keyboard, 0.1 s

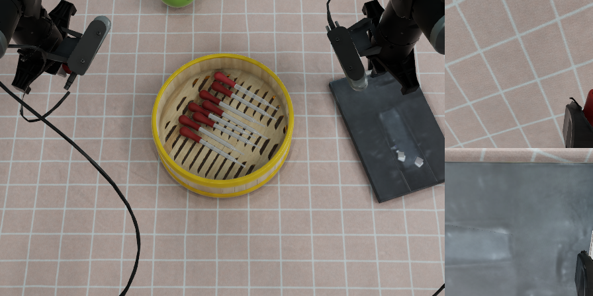R 219 796 423, -1 100 4, -33 -4 94, 5. L -267 786 426, 2 100 7, -42 7 -91, 10. Camera 865, -2 94 35, 100 2 0

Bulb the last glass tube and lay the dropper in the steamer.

R> a5 r13 s5 i1 e2 j3 x5 L> d9 r16 s5 i1 q10 l5 x10
